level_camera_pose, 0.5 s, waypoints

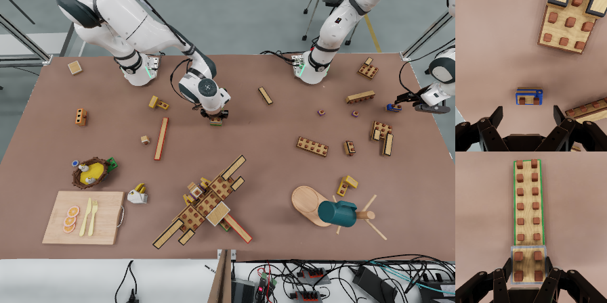R -79 902 526, 1 98 21, 100 1 -8, 63. L 928 858 577, 4 97 26, -99 0 17, 89. Camera 939, -2 94 34, 100 2 0
R480725381501598521600501492063 L732715394504597526401500517089

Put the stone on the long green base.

R480727381501598521600500492022 L732715394504597525401500517089
